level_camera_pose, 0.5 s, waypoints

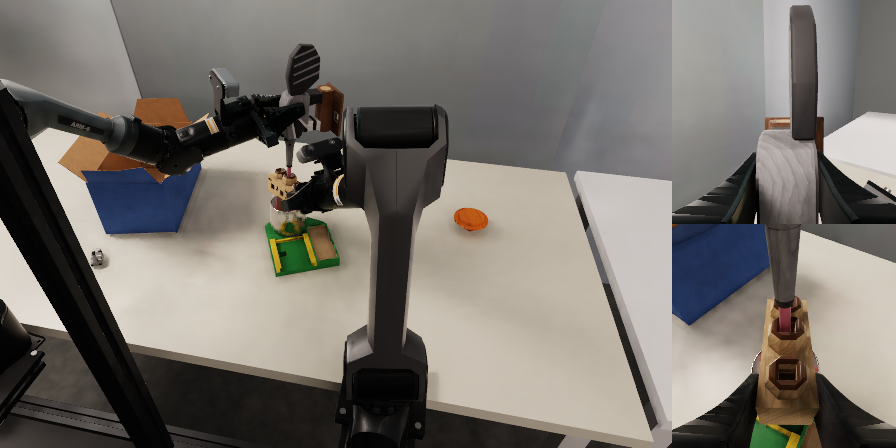R -60 516 703, -60 52 61, 77 14 63, 36. L -71 355 745, 89 -15 44, 44 -1 -90, 34. Camera 630, 1 64 77, 100 -1 0
R485629426440552561577514563036 L482589436589485544544499410034

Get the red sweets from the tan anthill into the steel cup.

R484628426439549563576512564000 L484581438589490545545499411000
